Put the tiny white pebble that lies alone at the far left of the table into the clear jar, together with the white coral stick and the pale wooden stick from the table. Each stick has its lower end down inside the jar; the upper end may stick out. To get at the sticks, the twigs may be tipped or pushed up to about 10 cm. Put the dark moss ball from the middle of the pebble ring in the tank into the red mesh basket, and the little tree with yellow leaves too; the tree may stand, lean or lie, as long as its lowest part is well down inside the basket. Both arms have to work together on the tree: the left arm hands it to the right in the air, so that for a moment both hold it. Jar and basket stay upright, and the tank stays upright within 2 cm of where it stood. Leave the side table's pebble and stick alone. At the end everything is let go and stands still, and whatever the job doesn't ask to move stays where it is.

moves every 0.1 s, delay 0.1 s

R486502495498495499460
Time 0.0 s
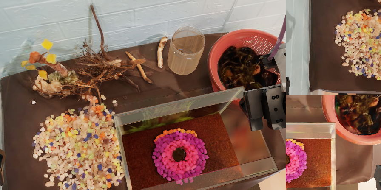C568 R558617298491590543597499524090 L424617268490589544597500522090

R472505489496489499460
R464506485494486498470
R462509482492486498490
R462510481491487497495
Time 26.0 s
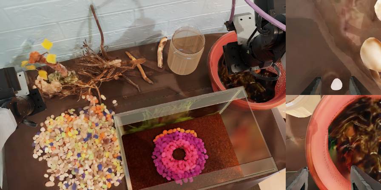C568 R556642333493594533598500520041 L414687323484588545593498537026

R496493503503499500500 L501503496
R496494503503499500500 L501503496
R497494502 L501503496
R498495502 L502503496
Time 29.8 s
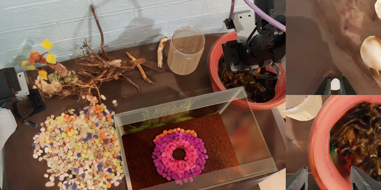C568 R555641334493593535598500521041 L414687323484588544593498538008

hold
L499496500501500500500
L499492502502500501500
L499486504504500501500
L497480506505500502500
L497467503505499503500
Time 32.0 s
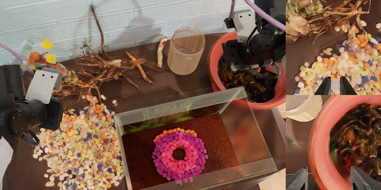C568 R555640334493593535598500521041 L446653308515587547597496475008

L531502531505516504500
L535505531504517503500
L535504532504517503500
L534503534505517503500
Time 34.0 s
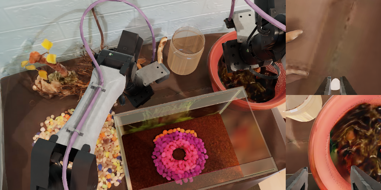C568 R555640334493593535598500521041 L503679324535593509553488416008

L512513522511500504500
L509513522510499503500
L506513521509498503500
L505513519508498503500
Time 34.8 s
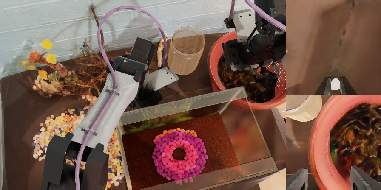C568 R555640334493593535598500521041 L507685325531594512551494414008

L503510518508498501500
L503505519508498501500
L503503519508498501500
L503503517507498501500
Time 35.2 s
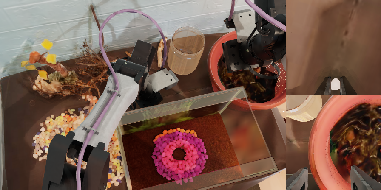C568 R555640334493593535598500521041 L507687325531594512552494415008

L503503517507498501500
L503503517507499500500
L503503517507499500500
L503503517507499500500
L503503517507499500500
L503503517507499500500
L503503517507499500500
L503502516507499501500
L502501513505499501500
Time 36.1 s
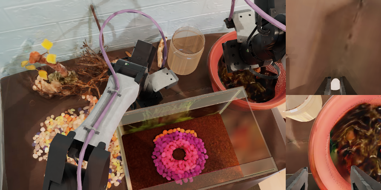C568 R555640334493593535598500521041 L508687327531594515552496415008

L501501509503499501500
L501501506
L500501504
L500501503
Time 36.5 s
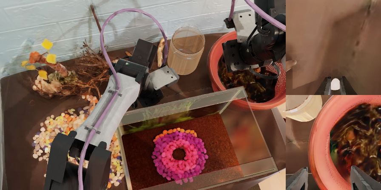C568 R555640334493593535598500521041 L508687328531594517552498415008

L500501503
L500501503
L500501503
L500501503
L500501503
L500501503
L500501503
L500501503
L500502502
L500501502
L500501501501500500514
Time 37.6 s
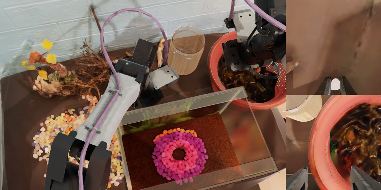C568 R555640334493593535598500521041 L508687329531594518552499415008

L500501501501500500514
L500501501501500500509
hold
hold
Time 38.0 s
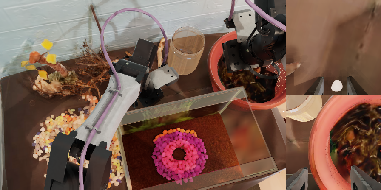C568 R555640334493593535598500521041 L508687330530593519553500415021

hold
hold
hold
L500501498
L500501498
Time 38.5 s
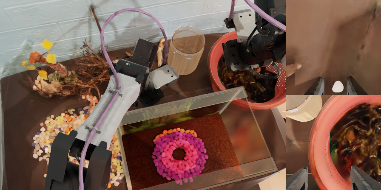C568 R555640334493593535598500521041 L508687330530593519553500415021

L500501498
L500501498
L500501498
L500501497
L500501498
R500500500500500500485 L499488496
R500500500500500500485 L498475495
R500500500500500500491 L497462494
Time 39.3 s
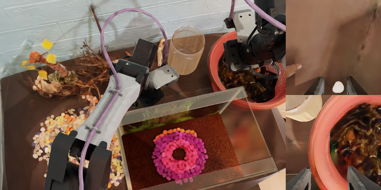C568 R555640334493593535598500521031 L508687330531593519553500415021

L497449495
L491437498503496498500
L484431499505493497500
L482437498505493497500
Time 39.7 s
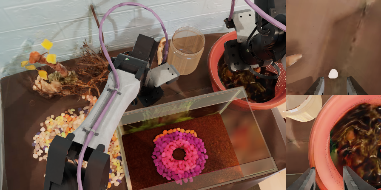C568 R555640334493593535598500521027 L507681328529594516553498415021

R487508497497500501500 L474442499505490497500
R475517495495499501500 L467451499504486496500
R465525493492499502500 L461455498504484496500
R474525494492500501500 L470460500505487497500
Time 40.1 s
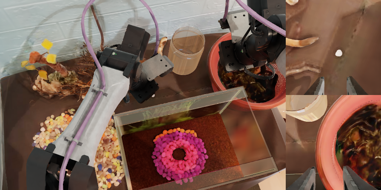C568 R550640333491593535597500523027 L501670327530593521561498421021

R476533494490501501500 L472455504507487496500
R475539493488502501500 L473453505508487496500
R467543492486501501500 L467451503508485495500
R474538492488501500500 L472455504508487496500
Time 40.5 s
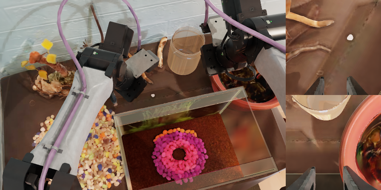C568 R540645332489595530597503525027 L493664326529593525570497429021

R475537492488501500500 L471455502509486496500
R474534492489502501500 L471456500509486496500
R467537492488501501500 L467455497509485496500
R473532493490501501500 L471458501509487497500
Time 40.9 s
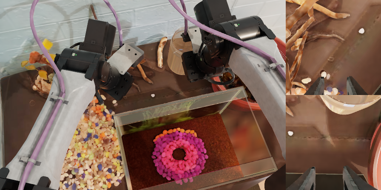C568 R531653330489597522597506525027 L485657326527591530579497439021

R473531494490501501500 L469458497511486497500
R472531494491502501500 L468460491511485497500
R468534494490501501500 L465460486511484497500
R468539492491500500500 L461457486513483498500
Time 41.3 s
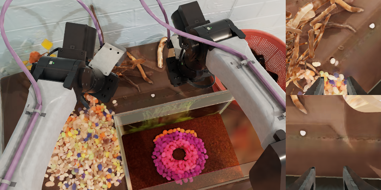C568 R522659329488598516596507526027 L476652322525590537586497450021

R471539493493500500500 L461458485515483498500
R474537495496500499500 L462462482514483498500
R480539498501500497500 L462464481515483499500
R486544499504500494500 L461464481515483499500
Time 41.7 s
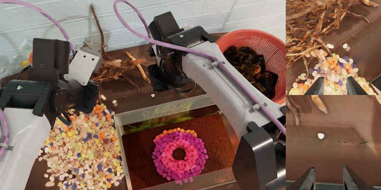C568 R512666327488599512596508528027 L465647315519587546593498464021

R492547500506500492500 L461465480515483499500
R498537503505501493500 L461464480515483499500
R501527506503501496500 L461465479515483500500
R504519506501502497500 L464467480514484500500
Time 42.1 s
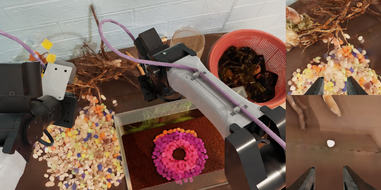C568 R508674326492598517595503531027 L454642307512583555598499480021

R505518502499502497500 L473471487512488500500
R506519499498502497500 L476474490511490500500
R506519498497502497500 L479476491510491500500
R506519498497502497500 L479478489509491501500
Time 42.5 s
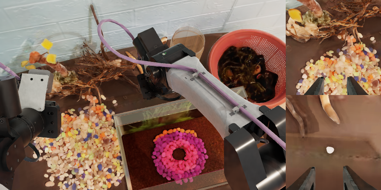C568 R507674328492598520595502531027 L446639301506579561600500491021

R506519497497501497500 L482476491510492501500
R506519497497501497500 L484476493510493501500
R506520497497501497500 L485478494509494501500
R507520496496501497500 L486479495508495501500
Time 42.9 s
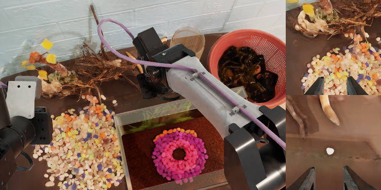C568 R507674328492597521595502531027 L442637298502577563600499498021

R507520496496501497500 L487479495508495501500
R507519496496501497500 L488479495508495502500
R507519496496501497500 L488479495508495502500
R507519496496501497500 L490480497508496502500
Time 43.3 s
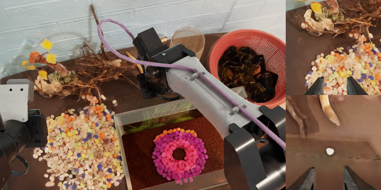C568 R507674328492597521595502531027 L440636297500577564600499501021

R507519496496501497500 L491481499507497502500
R507519496496501497500 L493482499507498501500
R506518496497501497500 L494482500507498501500
R504513497498501498500 L494482500507498502500
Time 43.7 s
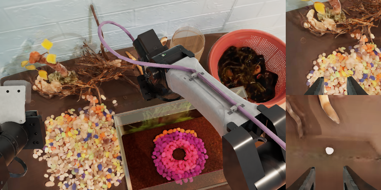C568 R508677328493598519595501531027 L439636296499576565600499503021

R502506500 L494482500507498502500
R501500502 L495482500507498502500
R501500502 L495481500507499502500
L495481500507499502500
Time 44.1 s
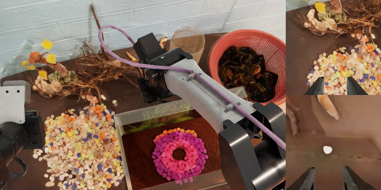C568 R508679327494598518595500531027 L439636296499576565600499503021

L495481500507499502500
L495481500507498502500
L495481500507498502500
L496484500506499501500
L496488501504499501500
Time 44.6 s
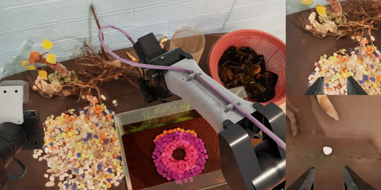C568 R508679327494598518595500530027 L439634296499574567600499503021

L496490501504499501500
L496489501504499501500
L496490501504499501500
L496490501504499501500
L496490501504499501500
L496490500503499501500
L496490500503499501500
L497490500503499501500
L498490500503499501500
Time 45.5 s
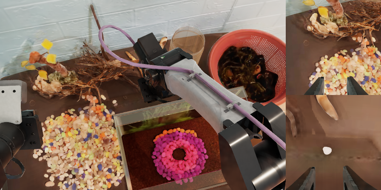C568 R508679327494598518595500530027 L438634296498574567600499504021

L498490501503499501500
L498490500503499501500
R498507502 L498490500503500501500
R497513503 L498490501503500501500
R497514503 L498490501503500501500
R498516503 L498490500503499501500
R497513503 L498490500503499501500
R497512504 L498490501503499501500
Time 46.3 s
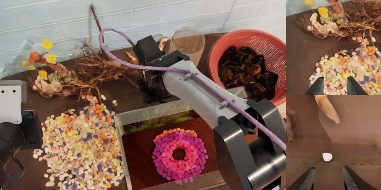C568 R508683328494598518595500530027 L438634296498574567600499504021

R498508503 L498490501503500501500
R499508502 L498490501503500501500
R499508501 L498490501503500501500
R499508501 L498490501503499501500
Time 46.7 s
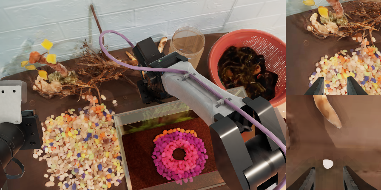C568 R508685328494598518595500530027 L438634296498574567600499504021

R499510501 L498490501503499501500
R499510501 L498490501503500501500
R499508501 L498491501503500501500
R500505501 L498491501503500501500
